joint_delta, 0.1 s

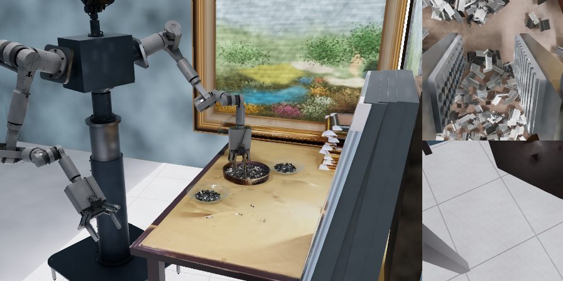R joints -98 94 115 -111 26 59 -7, 597 -436 90, 73 1 -68, -1 -100 -3, 80. L joints 42 92 -72 -63 -29 99 2, 549 318 47, 1 -1 -100, -62 -78 0, 29. Torso joints 154. Base. Camera 1624 -1142 847, -61 72 -34, 76 65 0

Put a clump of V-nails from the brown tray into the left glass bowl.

L499504505531503481506502 B500500500
